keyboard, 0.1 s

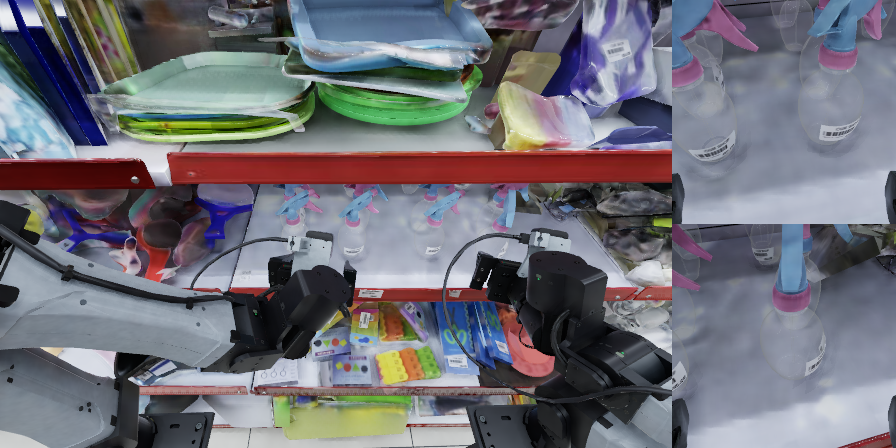R 318 433 327, 21 37 91, 97 2 -23, 98. L -32 438 329, 15 35 92, 98 2 -17, 98. Camera 546, 0 71 70, 100 0 0

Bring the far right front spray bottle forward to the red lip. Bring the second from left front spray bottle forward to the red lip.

R> d1 f4 w4 L> d8 f5 w4
